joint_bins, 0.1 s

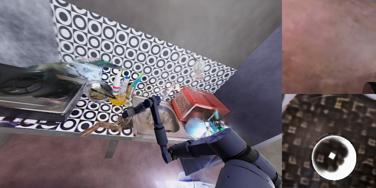R joints -54 71 100 -122 21 107 4, 581 -421 81, 40 -2 -92, -5 -100 0, 70. L joints 74 89 -78 -82 10 46 -18, 389 426 -244, 42 1 -91, 1 -100 0, 82. Base. Head -41 44. Camera 243 -38 686, 51 -64 -58, -58 -75 32

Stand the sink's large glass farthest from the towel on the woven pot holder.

128 128 128 128 128 128 128 255 128 128 128 128 128 128 128 255 128 128 128 128 128
